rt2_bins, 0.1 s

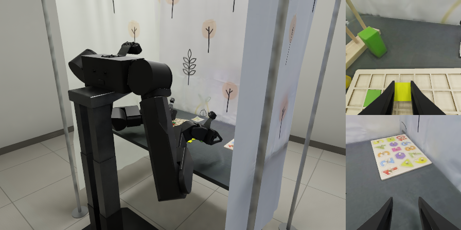R 332 -300 114, 82 -34 -45, -39 -92 0, 38. L 580 190 35, 78 35 -53, 34 -93 -11, 23. Camera -559 -776 589, 72 60 -34, 64 -77 0

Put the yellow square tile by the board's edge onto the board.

0 128 128 128 128 128 128 157 128 128 128 128 128 128 212
